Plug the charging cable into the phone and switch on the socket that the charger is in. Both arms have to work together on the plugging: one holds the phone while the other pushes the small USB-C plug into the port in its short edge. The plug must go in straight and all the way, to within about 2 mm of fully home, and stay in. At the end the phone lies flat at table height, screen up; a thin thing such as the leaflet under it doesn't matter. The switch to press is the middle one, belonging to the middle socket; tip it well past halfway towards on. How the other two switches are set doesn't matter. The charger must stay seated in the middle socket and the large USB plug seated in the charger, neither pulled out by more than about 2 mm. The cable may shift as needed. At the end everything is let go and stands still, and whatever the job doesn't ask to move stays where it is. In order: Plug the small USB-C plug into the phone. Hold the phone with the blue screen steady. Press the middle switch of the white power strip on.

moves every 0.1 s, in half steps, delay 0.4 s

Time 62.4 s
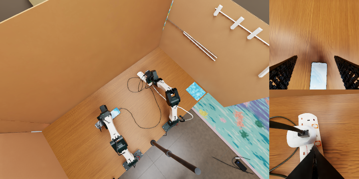C571 R538816396463579549581502558000 L426801271460587470433494574096

R499484515506500502500 L500490500
R499484515506500502500 L502494501
R499486515
R499484515506500500500
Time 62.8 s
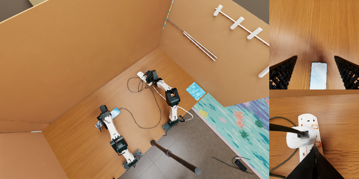C571 R538816397463579549581502558000 L426800271459586470433494574096

R499484515506500502500
R499484515506500502500
R499484515506500500500
R499484515506500500500
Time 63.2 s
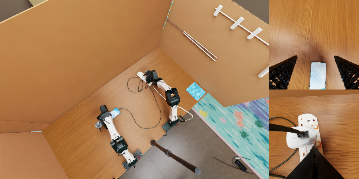C571 R538816397463579549581502558000 L425799271459586471433493574096

R499484515506500502500
R499484515506500502500
R499486515506500500500
R499486515
R499484515
R499486515506500502500
R499484515506500502500
R499486515
R499486515
R499484515506500502500
R499484515506500502500
R499484515506500500500
R498482518508500503500
R497478522509500503500
R496476526511500504500
R493476527513500504500
R494480523511500504500
R498484520509500503500
R499490516506500502500
R498494514
R498496512504500501500
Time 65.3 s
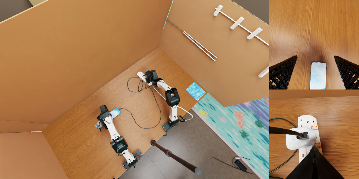C571 R537816398462578550581502558000 L426799271459586471433493574096

R501500511502500501500
R501506509
R501510509500500500500
R503514505499500497500
R503520505497500497500
R503524503
R500500500500500500500
R500500500
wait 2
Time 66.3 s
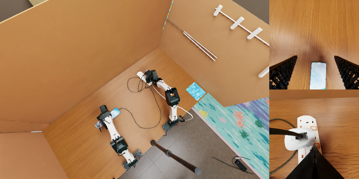C571 R537816399462577551581501558000 L426799271459586471433493574096

R499482502504500501500
R498460506508500503500
R504456495
R507450485504500501500
R511446478502500501500
R513442479
R511440485506500502500
R509444492508500503500
R508446494508500503540
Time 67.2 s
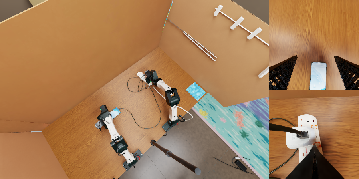C571 R537816397463578550581502558000 L426799271459586471433493574096

R509448490506500502540
R510446489506500502540
R510442489508500503540
R509444492508500503540
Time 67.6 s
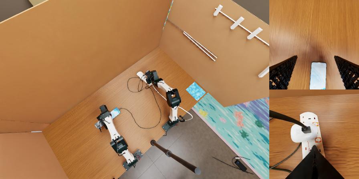C571 R538814394463580548581502558008 L426799271459586471433493574096

R508450496508500503527
R506454500509500503512
R506456502509500503500
R506454502509500503500
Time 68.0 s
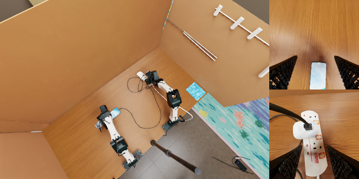C571 R539813392464581547581503558076 L426799271459586471433493574096

R505452504509500503500
R505454504509500503500
R505452504509500503500
R505452504509500503500
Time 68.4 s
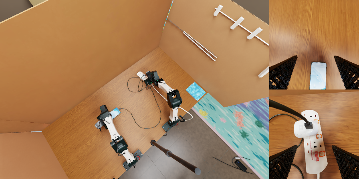C571 R539813392464581546581503558095 L426799271459586471433493574096

R505452504509500503500
R505452504509500503500
R505452504509500503500
R505460504509500503500
R505476504
R504496501
R503504499
R503506499
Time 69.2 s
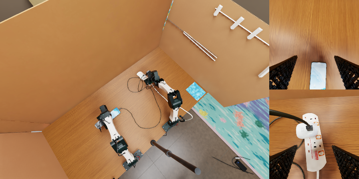C571 R539808392463579548581502558095 L426799271459586471433493574096

R504504501
R503502503
R503502503
hold
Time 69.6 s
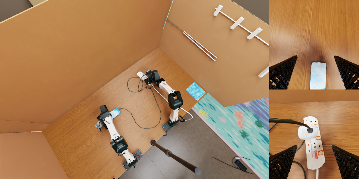C571 R539806392463579550581502558095 L426799271459586471433493574096

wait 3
R501502503500500500460
R499502502500498500460
R499502502500498500460
R499502502500498500460
R499502502500500500460
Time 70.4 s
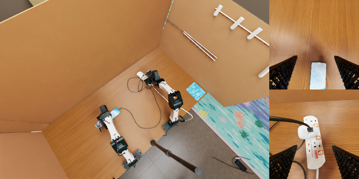C571 R539807392463579549581502558084 L426799271459586471433493574096

R499502502500500500475
R501502503500500500494
hold
hold
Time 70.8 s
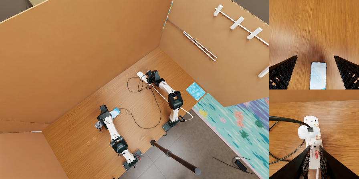C571 R539807392463579549581502559015 L426799271459586471433493574096

hold
R496508513504500501500
R492516525509500503500
R490526530509500503500
R492546523504500501500
R496558513
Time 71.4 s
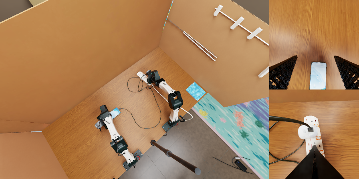C571 R539806392462578550581502559000 L426799271459586471433493574096

R497558508494500498500
R497550508
R497546509498500499500
R499548508
